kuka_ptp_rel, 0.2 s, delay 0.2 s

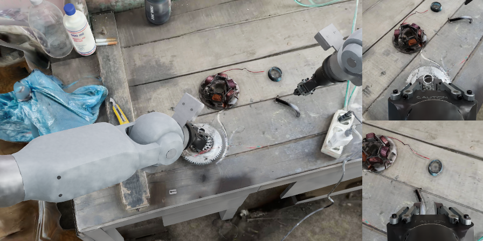R joints 36 38 -101 78 101 -36 -3, 558 -343 80, 26 12 -96, 37 -93 -1, 27. L joints -23 -61 83 -99 -99 28 -25, 486 -48 101, 33 -41 -85, -77 -64 0, 21. Camera 111 87 1006, 42 -9 -90, -22 -98 0

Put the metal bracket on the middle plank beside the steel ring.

R: PTP_REL {A1 2.20, A2 0.85, A3 -4.26, A4 0.21, A5 -1.86, A6 3.12, A7 -3.13}
R: GRIP(27.6)
L: PTP_REL {A1 -1.82, A2 -0.57, A3 2.03, A4 -0.14, A5 -1.47, A6 -1.51, A7 0.23}
L: GRIP(0.0)
